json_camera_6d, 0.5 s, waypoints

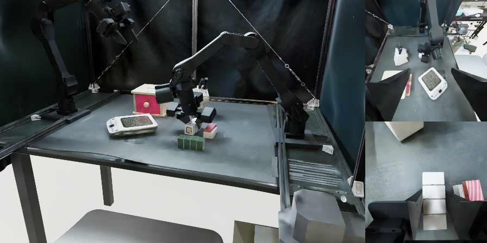R 45 16 1144, 22 70 68, 88 15 -44, 33. L -193 -296 1078, 69 73 1, -32 31 -89, 86. Camera 431, 0 -94 -35
{"right": {"position": [0.045, 0.016, 1.144], "rotation": [0.415, -0.695, 0.587, 0.883, 0.154, -0.443], "gripper": 0.033}, "left": {"position": [-0.193, -0.296, 1.078], "rotation": [0.652, -0.612, -0.448, -0.319, 0.315, -0.894], "gripper": 0.086}}

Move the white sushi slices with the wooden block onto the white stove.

{"right": {"position": [0.032, -0.037, 1.108], "rotation": [0.399, -0.693, 0.601, 0.893, 0.145, -0.425], "gripper": 0.021}, "left": {"position": [-0.193, -0.296, 1.078], "rotation": [0.652, -0.611, -0.448, -0.319, 0.315, -0.894], "gripper": 0.086}}
